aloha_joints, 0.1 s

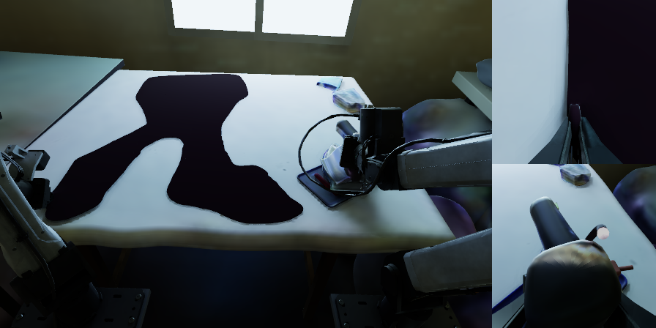R joints 9 67 22 16 20 10, 338 -274 129, 86 -20 -47, -22 -97 2, 48. L joints 53 95 35 -4 29 43, 258 473 19, 63 1 -78, 4 -100 1, 9. Camera -219 -2 542, 77 0 -64, 2 -100 2
[0.920, 1.650, 0.618, -0.071, 0.512, 0.749, 0.09, 0.161, 1.169, 0.378, 0.272, 0.342, 0.172, 0.49]

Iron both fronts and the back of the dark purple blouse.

[0.920, 1.650, 0.618, -0.072, 0.512, 0.749, 0.00, 0.164, 1.220, 0.328, 0.297, 0.328, 0.170, 0.08]
